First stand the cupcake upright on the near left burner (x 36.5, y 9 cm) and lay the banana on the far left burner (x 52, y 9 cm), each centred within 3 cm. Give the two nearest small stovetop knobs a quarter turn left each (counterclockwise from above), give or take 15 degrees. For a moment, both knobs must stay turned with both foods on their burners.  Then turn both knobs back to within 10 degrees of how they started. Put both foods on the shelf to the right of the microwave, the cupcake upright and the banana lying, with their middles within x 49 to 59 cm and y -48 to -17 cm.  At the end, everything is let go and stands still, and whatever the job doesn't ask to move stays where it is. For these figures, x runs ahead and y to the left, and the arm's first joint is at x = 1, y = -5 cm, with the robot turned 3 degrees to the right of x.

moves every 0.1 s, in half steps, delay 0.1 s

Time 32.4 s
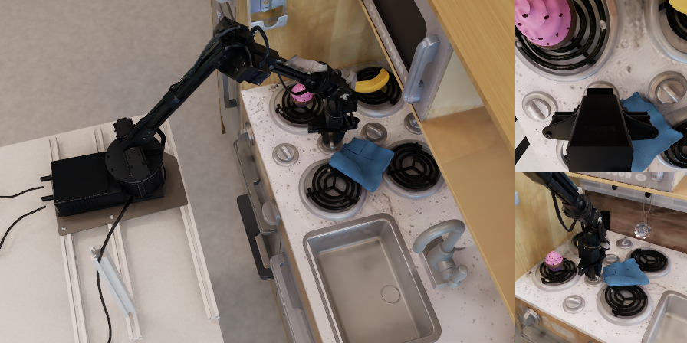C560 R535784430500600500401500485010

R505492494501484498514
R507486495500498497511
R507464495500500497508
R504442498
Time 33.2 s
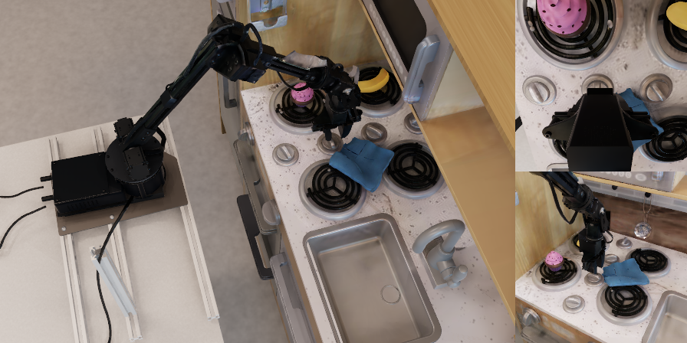C560 R537778429501600500403501474021

R500492500
R500494500
R500492500
R500492500
R500492500
R500492500
R500492500
R500494500
R500496500
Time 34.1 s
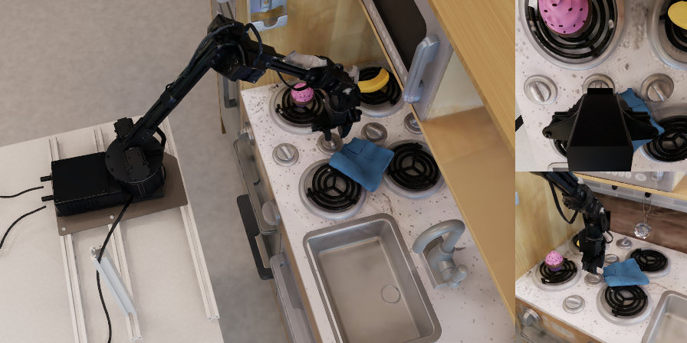C560 R536778429501600500403501474021

hold
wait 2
R475500493500492500500
R449500488500484500500
R433500485500478500500
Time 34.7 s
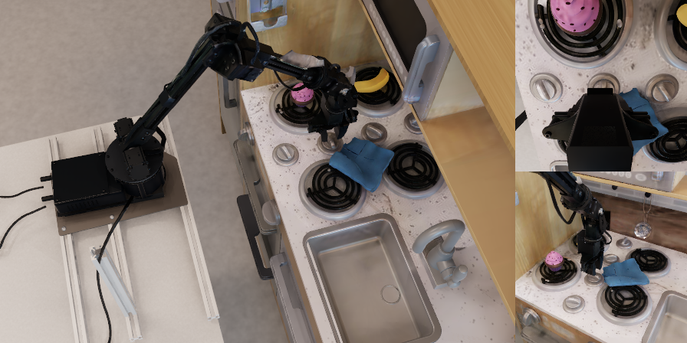C560 R533778427500600499404499471021

R430498489501476498500
R432498490501476498500
R433502491501476498500
R435506495501476498500
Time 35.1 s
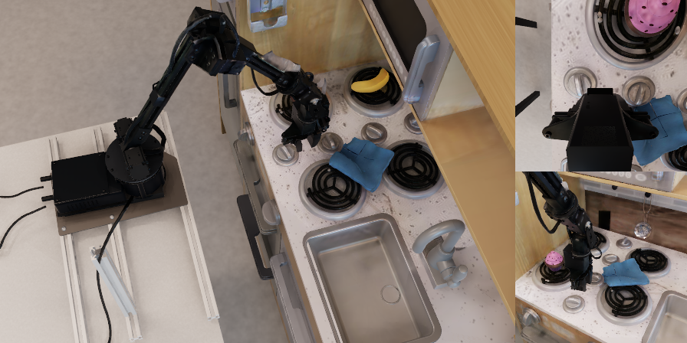C560 R520779422500600499410500456021

R457522500500484500500
R481536505502492501500
R492538507
R489536504
